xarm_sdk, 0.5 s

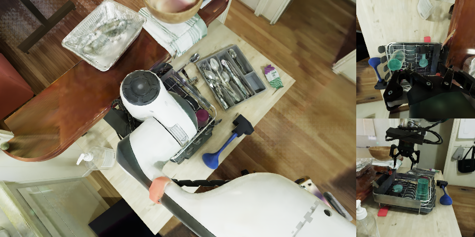R 651 223 282, 17 5 -98, 94 28 17, 84. Camera 442 217 915, 23 -13 -97, -49 -87 0
arm.set_servo_cartesian([651.3, 223.4, 281.6, 170.0, 0.0, 106.6])
arm.set_gripper_position(850)

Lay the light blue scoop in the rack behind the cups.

arm.set_servo_cartesian([653.4, 225.1, 283.8, 169.9, 0.0, 106.1])
